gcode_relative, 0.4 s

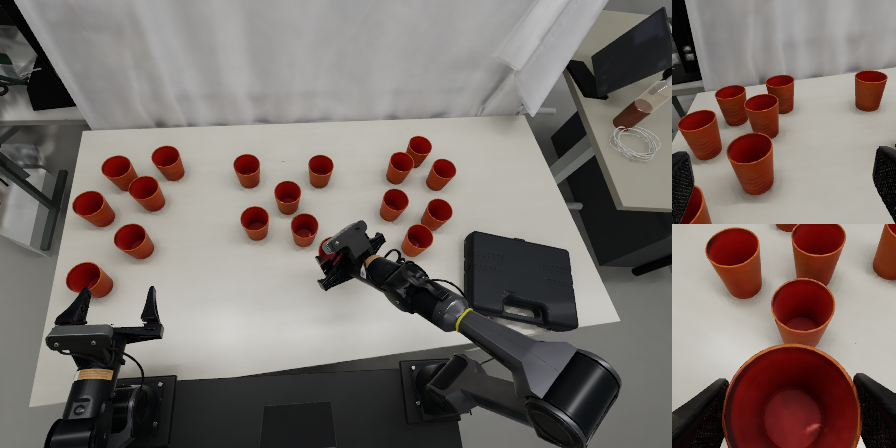R 271 -91 159, 56 43 -71, 61 -80 0, 67. L 180 305 201, 98 2 -21, 1 -100 -9, 100. Camera -1 2 865, 43 -13 -90, -7 -99 11

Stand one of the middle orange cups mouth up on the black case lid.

T1 G91 G1 X7.9 Y-111.4 Z18.6 A0.6 B0.1 C-19.3 S25.9
